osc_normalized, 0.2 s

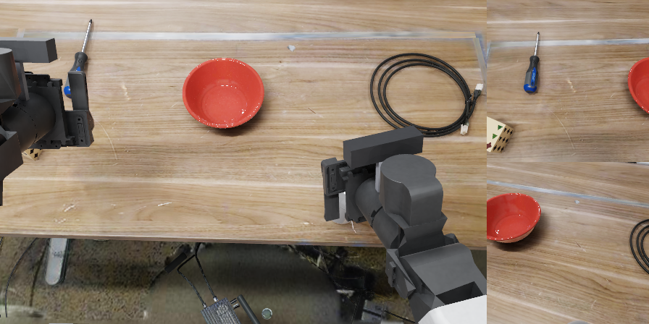R 272 -182 161, 80 20 -56, 25 -97 0, 74. L 338 253 224, 73 -1 -68, -1 -100 0, 74. Camera 14 -27 821, 41 2 -91, 1 -100 -1

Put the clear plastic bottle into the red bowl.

[0.024, -0.010, -0.043, -0.002, 0.011, -0.010, -0.99, 0.000, 0.000, 0.000, 0.000, 0.000, 0.000, -0.99]
